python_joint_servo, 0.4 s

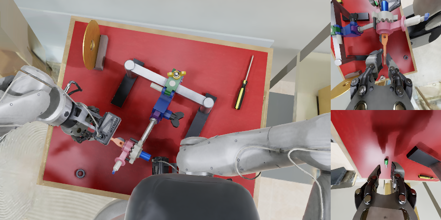R joints 16 -81 -43 -113 -5 8 57, 240 -62 42, 1 -10 -99, 99 13 0, 29. L joints -44 -28 63 -115 53 -46 9, 280 200 173, -17 -54 -82, -94 34 -3, 7. Camera 179 26 1255, 16 2 -99, 13 -99 0
right.servo_j([0.276, -1.421, -0.749, -1.972, -0.094, 0.132, 0.993])
right.gripper.move(0.029)
left.servo_j([-0.767, -0.487, 1.107, -2.009, 0.932, -0.808, 0.150])
left.gripper.move(0.007)

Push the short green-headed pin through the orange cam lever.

right.servo_j([0.247, -1.413, -0.742, -1.960, -0.119, 0.132, 1.006])
left.gripper.move(0.000)
